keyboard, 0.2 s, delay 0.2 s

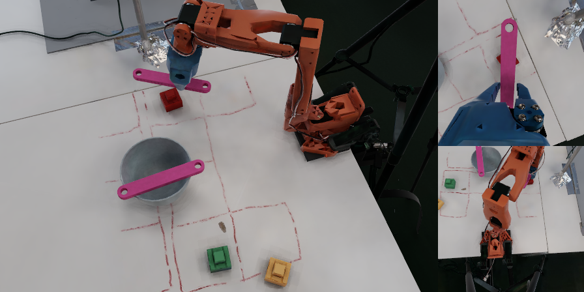R -59 577 423, -13 99 7, 17 -5 98, 20. Camera 659, 0 89 46, 100 0 0

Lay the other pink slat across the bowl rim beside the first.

> a6 r4 s17 q4 x20
